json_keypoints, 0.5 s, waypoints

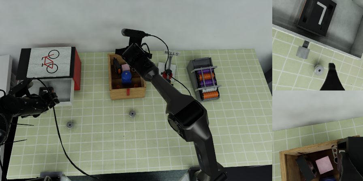R 511 -51 174, 59 -5 -80, -15 -99 -5, 18. L 289 273 171, 38 -24 -89, 35 -86 38, 45. Camera -1 -7 909, 41 -6 -91, -5 -100 4
{"right": {"points": [439.9, -44.9, 270.7, 514.0, -32.6, 175.2, 508.1, -70.1, 173.4]}, "left": {"points": [242.7, 301.7, 278.4, 300.0, 245.5, 183.4, 277.0, 301.3, 158.9]}}

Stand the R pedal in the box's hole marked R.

{"right": {"points": [442.8, -44.2, 243.3, 510.8, -41.4, 143.7, 506.9, -65.3, 143.3]}, "left": {"points": [223.3, 316.8, 263.4, 279.3, 278.6, 159.4, 269.9, 341.7, 151.0]}}
